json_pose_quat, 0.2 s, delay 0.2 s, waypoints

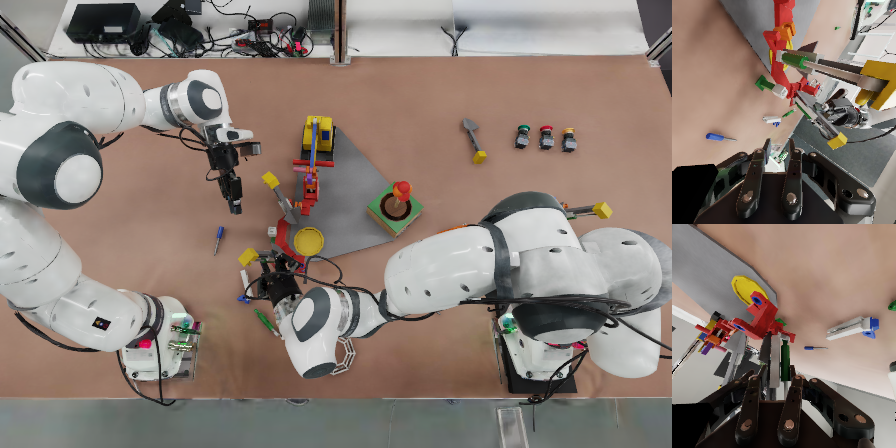R 148 203 150, 77 42 -48, -61 70 -38, 36. L 284 301 173, -81 -18 -56, -39 -55 74, 29. Camera -83 20 1058, 34 0 -94, 0 -100 0
{"right": {"position": [0.148, 0.203, 0.150], "rotation": [0.510, -0.390, 0.767, 0.013], "gripper": 0.036}, "left": {"position": [0.284, 0.301, 0.173], "rotation": [0.289, 0.797, -0.378, -0.372], "gripper": 0.029}}

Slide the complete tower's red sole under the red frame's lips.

{"right": {"position": [0.152, 0.203, 0.149], "rotation": [0.512, -0.389, 0.766, 0.011], "gripper": 0.000}, "left": {"position": [0.284, 0.302, 0.173], "gripper": 0.028}}
